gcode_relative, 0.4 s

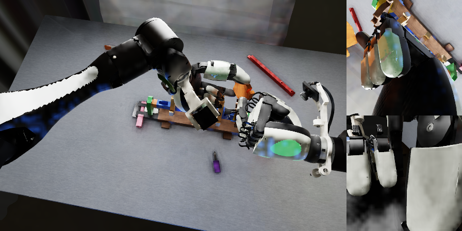R 430 -111 243, 67 41 -62, 37 -91 -20, 29, tips 39 100 68, 42 48 77, 24 77 -1, 40 74 -13, 55 71 -26. L 474 -81 212, 39 -91 -17, 1 19 -98, 51, tips 18 -110 85, 21 -36 91, 15 -74 14, 32 -73 3, 49 -72 -7. Camera 152 16 750, 40 6 -92, 14 -99 0

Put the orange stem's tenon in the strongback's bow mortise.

T1 G91 G1 X3.0 Y0.7 Z-2.8 A-0.5 B-1.0 C0.2 S25.9
T2 G91 G1 X0.0 Y0.0 Z0.0 A0.0 B0.0 C0.0 S5.6
